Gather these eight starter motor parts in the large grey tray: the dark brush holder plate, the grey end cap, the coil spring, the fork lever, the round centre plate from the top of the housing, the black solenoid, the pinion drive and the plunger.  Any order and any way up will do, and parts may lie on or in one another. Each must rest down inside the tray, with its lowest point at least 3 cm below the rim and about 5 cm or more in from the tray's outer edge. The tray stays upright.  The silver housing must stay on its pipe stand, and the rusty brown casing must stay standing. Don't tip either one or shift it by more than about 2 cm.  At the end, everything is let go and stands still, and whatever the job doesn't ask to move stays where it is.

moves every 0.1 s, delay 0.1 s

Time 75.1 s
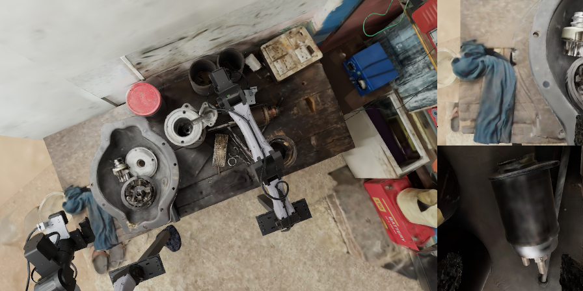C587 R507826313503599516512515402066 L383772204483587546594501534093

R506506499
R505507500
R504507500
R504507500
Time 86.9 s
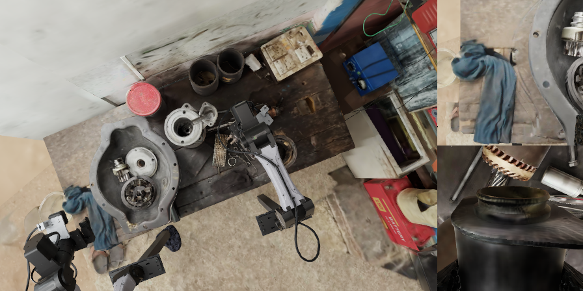C587 R516799278490599513567517427052 L383772204483587546594501534093

R501464488509498506490
R501465488509498506490
R501464488509498506490
R501464489509499506490
R501464489509499506490
R501464489510499506490
R493457479512495507490
R485450468514491508490
R478443460516487509490
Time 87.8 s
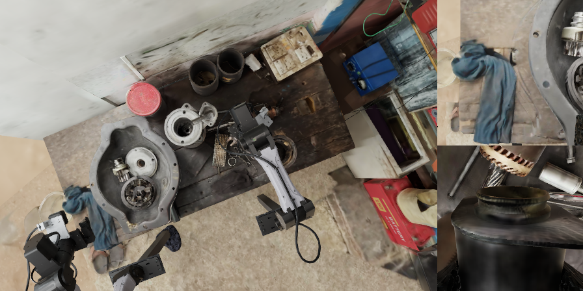C587 R514798276489598514569517430052 L383772204483587546594501534093

R477440459517487509490
R479442461517488509490
R482446464516489508490
R480447468517490508490
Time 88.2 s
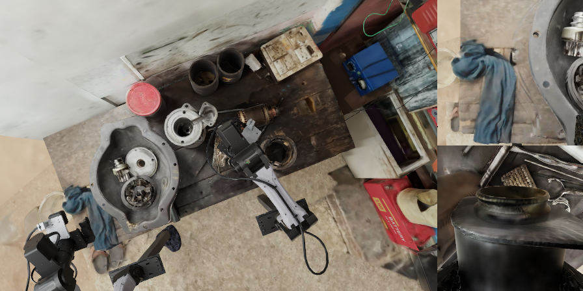C587 R504790264483597518579524444052 L383772204483587546594501534093

R478445470518491509490
R476440473519492511490
R473436478521492514490
R471436482522492515490
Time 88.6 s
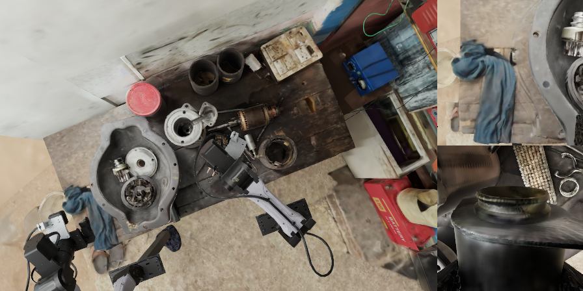C587 R493786253481596521587526459052 L383772204483587546594501534093

R471439485521493515490
R467440490520494515490
R462441496520495516490
R459446500518495515490
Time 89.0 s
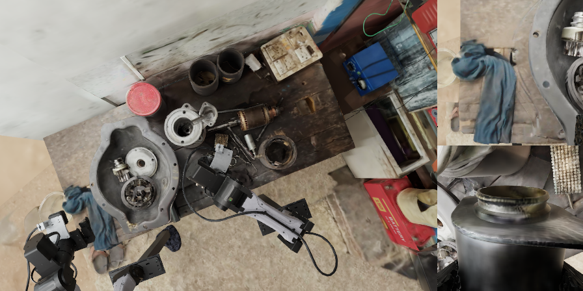C587 R483778246473592528590534473052 L383772204483587546594501534093

R458453502517495513490
R456455503516495513490
R458453503516495514490
R459457504517495514490
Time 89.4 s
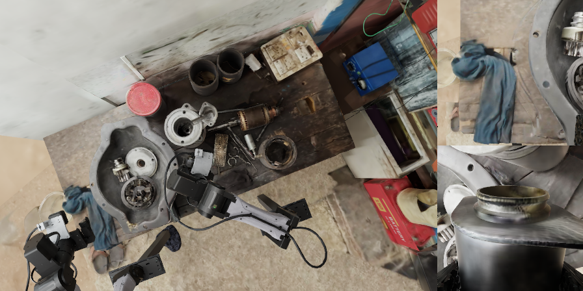C587 R467776245469590532591537484052 L383772204483587546594501534093

R459462504517494513490
R459465505517494513490
R456470509516495514490
R457474512516495515490
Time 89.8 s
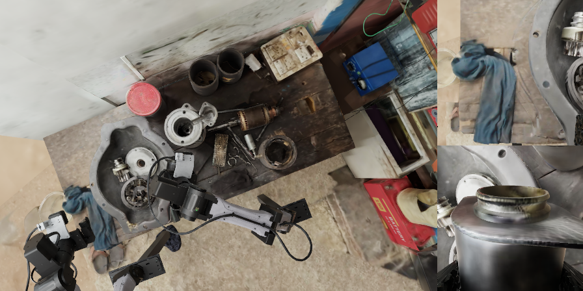C587 R456781243470589533594534493052 L383772204483587546594501534093

R457475515515496516490
R458477517515496516490
R458481517514497515490
R459484517513497514490
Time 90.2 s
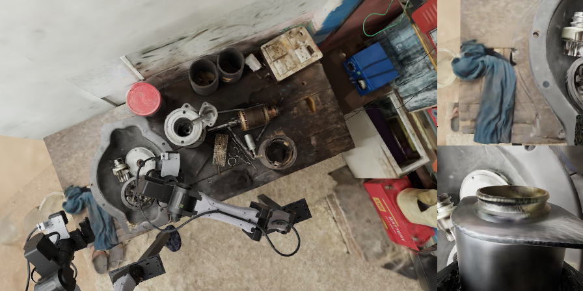C587 R445791245469589534595533501052 L383772204483587546594501534093

R459487516512497513490
R459487516512497513490
R459485515512497513490
R458481514513496515490
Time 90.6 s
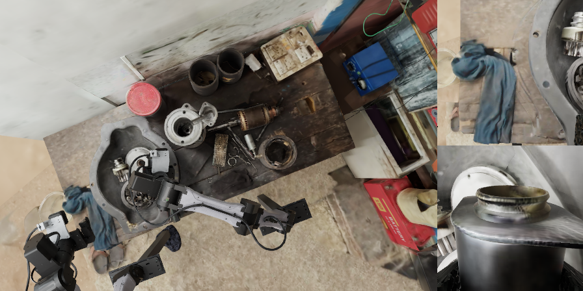C587 R438806247474591533596526505052 L383772204483587546594501534093

R457477514514496516490
R457475514514496516490
R462476513513497515490
R466476513511498514490
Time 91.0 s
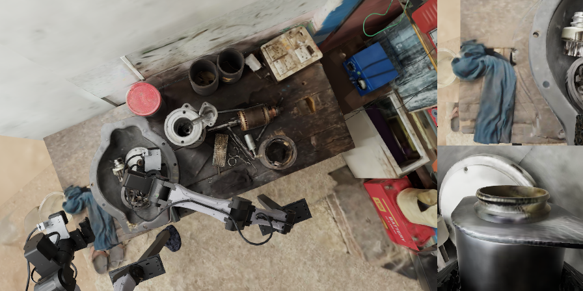C587 R432816248474591533597524510052 L383772204483587546594501534093

R471471513511499514490
R474466513510500515490
R474463512510500515490
R476466511509500514490
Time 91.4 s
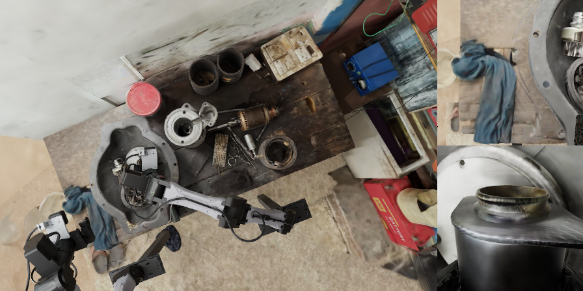C587 R429821249474590534597523512052 L383772204483587546594501534093

R478469510508500513490
R479472510507500512490
R480474509507500511490
R481477509506500510490
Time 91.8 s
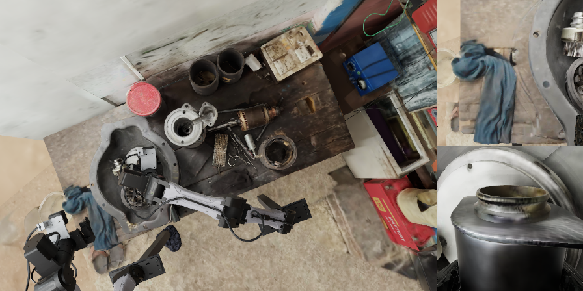C587 R428821249473590534596524513052 L383772204483587546594501534093

R482480509506501509490
R483482509505501509490
R485481509505501509490
R486481508505501508490
